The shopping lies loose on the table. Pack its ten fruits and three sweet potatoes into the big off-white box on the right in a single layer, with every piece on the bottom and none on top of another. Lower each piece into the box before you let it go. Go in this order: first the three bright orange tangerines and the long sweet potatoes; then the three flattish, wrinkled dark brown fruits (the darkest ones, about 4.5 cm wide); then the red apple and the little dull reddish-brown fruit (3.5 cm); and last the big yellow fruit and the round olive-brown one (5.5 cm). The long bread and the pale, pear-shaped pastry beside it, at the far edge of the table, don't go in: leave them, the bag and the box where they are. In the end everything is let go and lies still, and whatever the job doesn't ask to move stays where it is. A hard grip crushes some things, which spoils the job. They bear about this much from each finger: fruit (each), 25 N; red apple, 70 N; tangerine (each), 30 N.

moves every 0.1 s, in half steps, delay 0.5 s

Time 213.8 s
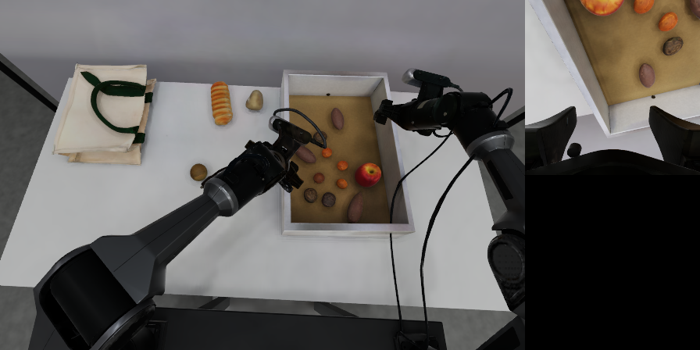C569 R575648336496589545401489512084 L502647308515588544420485558045

R335512460503436484500 L335474452504474498500
R337520464501436484500 L337476450504474496500
R341544460495434480500 L338480440508470497500
R347564456490434477500 L339482432512468497500
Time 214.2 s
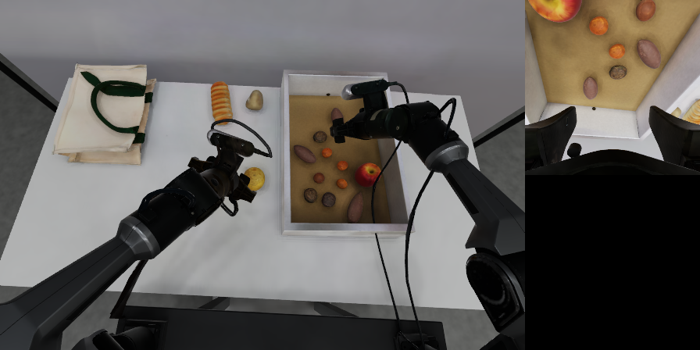C569 R547648330485588544404498471084 L474640299509587549412484545045

R356588447486432473500 L345486424516464499500
R366604440484432471500 L355488419520462503500
R398608444484442475500 L400492438518472503500
R429608448485454477500 L441496462514482501500
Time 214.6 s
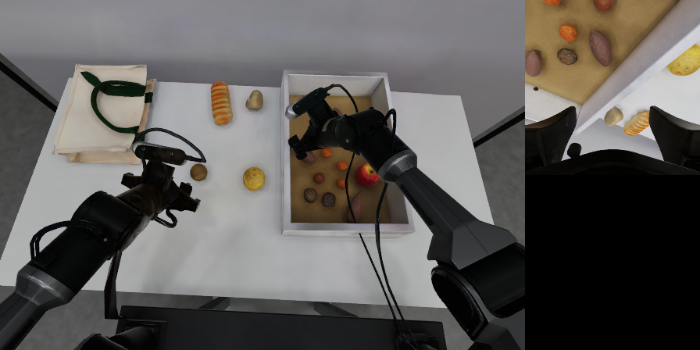C569 R520649325477589540422507438084 L445635291501585552406483530045

R464582466489474485500 L477498485508494499500
R489556485491488491500 L494498496506498500500
R502528494496496496500
R504512498
